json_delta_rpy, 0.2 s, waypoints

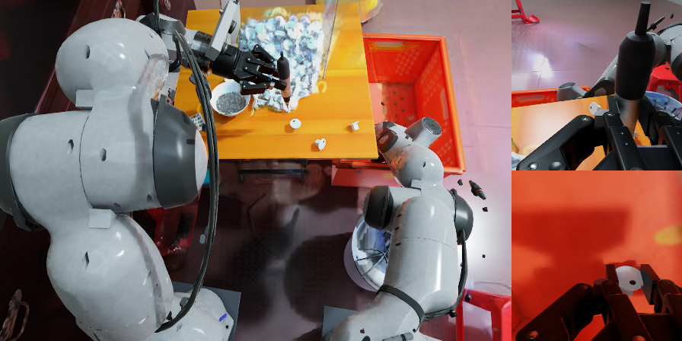R 647 -331 63, -1 22 -97, -17 -96 -22, 30. L 550 55 689, -9 -96 -27, -100 9 0, 26. Camera 65 1 1310, 37 12 -92, 15 -99 -7

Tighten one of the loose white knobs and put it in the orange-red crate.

{"right": {"position": {"x": 0.5, "y": 0.4, "z": 0.9}, "rotation": {"roll": 0.2, "pitch": -0.1, "yaw": -0.1}, "grip": 0.00}, "left": {"position": {"x": 0.1, "y": 0.1, "z": 0.2}, "rotation": {"roll": 0.1, "pitch": 0.0, "yaw": 0.1}, "grip": 0.00}}
